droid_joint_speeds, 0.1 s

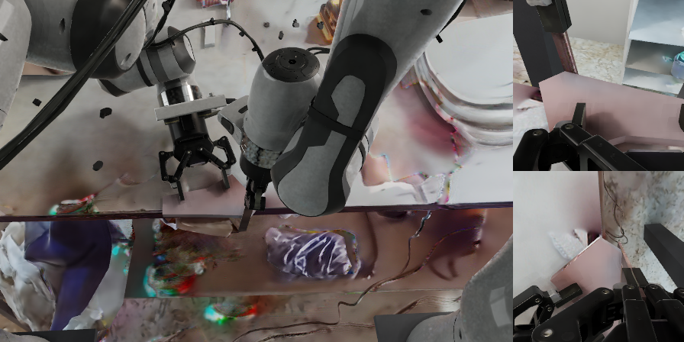R joints 17 27 13 -151 -31 181 -27, 312 -33 79, 0 13 -99, -100 9 2, 5. L joints -21 68 4 -84 -33 89 -14, 358 56 20, -88 -23 -43, -25 97 0, 88. Camera -108 0 833, 54 -5 -84, -5 -100 3

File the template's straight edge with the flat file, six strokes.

[0.07, 0.00, -0.07, 0.01, -0.02, 0.03, 0.02, 1.00, 0.00, 0.00, 0.00, 0.00, 0.00, 0.00, 0.00, 0.00]
